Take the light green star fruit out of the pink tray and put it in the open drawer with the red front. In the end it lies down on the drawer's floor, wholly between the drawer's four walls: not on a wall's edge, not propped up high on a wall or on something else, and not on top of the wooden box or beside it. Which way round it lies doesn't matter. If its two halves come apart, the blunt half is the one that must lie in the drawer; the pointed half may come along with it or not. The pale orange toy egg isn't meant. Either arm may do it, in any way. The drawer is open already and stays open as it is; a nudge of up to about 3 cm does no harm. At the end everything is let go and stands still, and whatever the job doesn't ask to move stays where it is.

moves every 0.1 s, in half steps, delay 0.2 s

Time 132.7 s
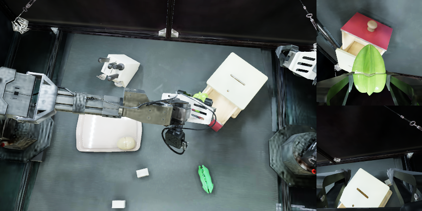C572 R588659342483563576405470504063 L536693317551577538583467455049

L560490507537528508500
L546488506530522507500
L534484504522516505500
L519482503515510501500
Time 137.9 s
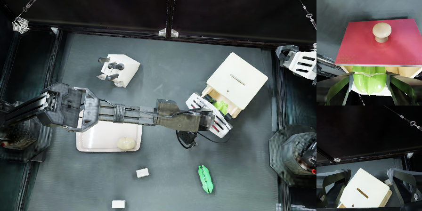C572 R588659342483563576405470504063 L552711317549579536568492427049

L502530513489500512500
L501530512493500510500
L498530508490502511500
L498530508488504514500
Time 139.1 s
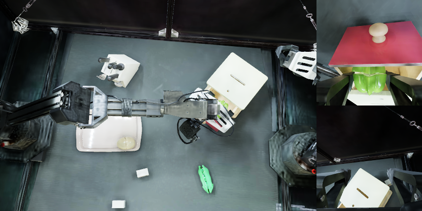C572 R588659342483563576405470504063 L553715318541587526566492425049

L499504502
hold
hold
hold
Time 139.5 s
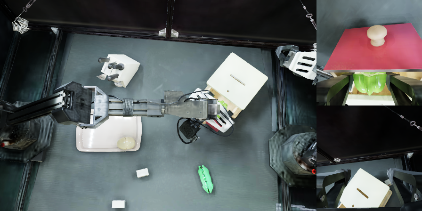C572 R588659342483563576405470504063 L553716318541588526566492425049

L498500499499500502514
L500502500499500502506
hold
L500502496
L500496496
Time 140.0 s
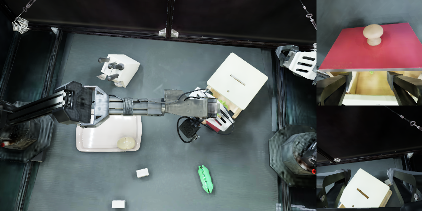C572 R588659342483563576405470504063 L553716319540588526567492426057

hold
L500498496
hold
hold
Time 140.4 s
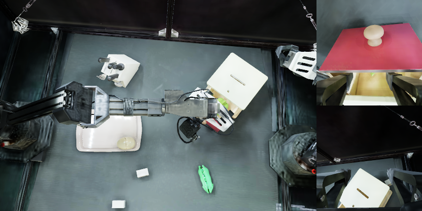C572 R588659342483563576405470504063 L553716319540588526566492426056

hold
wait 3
L501476498
L501454498
L498426499
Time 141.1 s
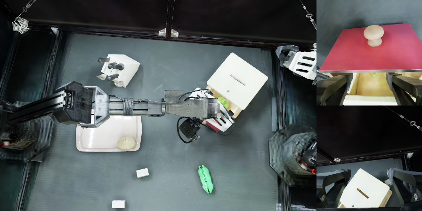C572 R588659342483563576405470504063 L553716318540588526566492425056

L494408503
L480392503
L469380504
L450376501
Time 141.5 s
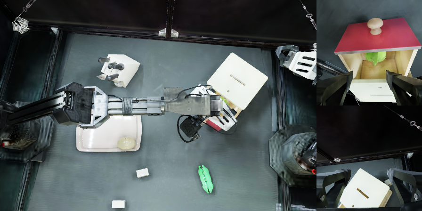C572 R588659342483563576405470504063 L551705318538589526566493425056

L435384499
L451426499
L474466502
L490496506
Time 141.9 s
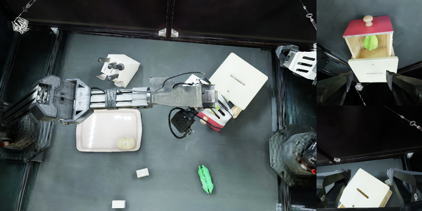C572 R588659342483563576405470504063 L544687317540588525565492425056

L494498506
L496498507
L496498507
L497494505
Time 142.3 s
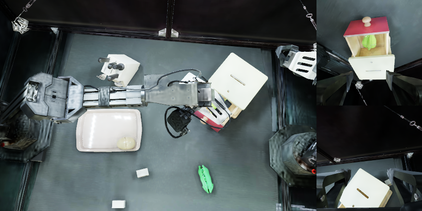C572 R588659342483563576405470504063 L542685316540588525565492425056

L497496505
L499498506
L499498506
L500498504
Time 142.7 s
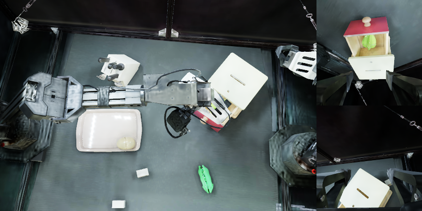C572 R588659342483563576405470504063 L542685316540588525566492425056

hold
hold
hold
hold
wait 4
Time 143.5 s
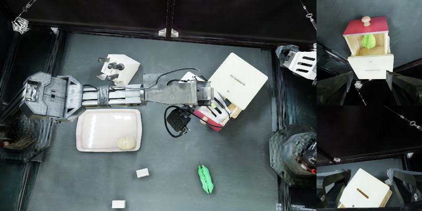C572 R588659342483563576405470504063 L542685317540588525566492425056

hold
hold
hold
hold
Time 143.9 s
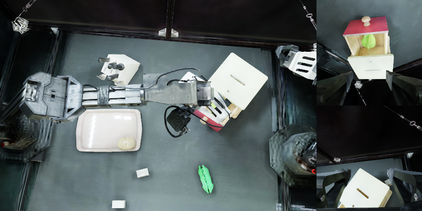C572 R588659342483563576405470504063 L542685317540588525566492425056

hold
hold
hold
hold
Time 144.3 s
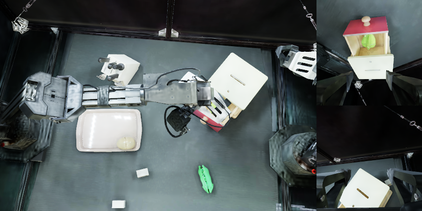C572 R588659342483563576405470504063 L542685317540588525566492425056

hold
hold
hold
hold
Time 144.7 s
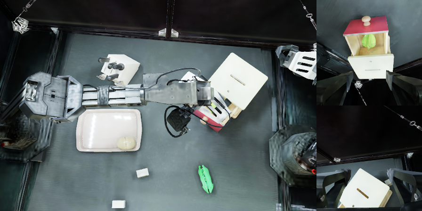C572 R588659342483563576405470504063 L542685317540588525566492425056

done
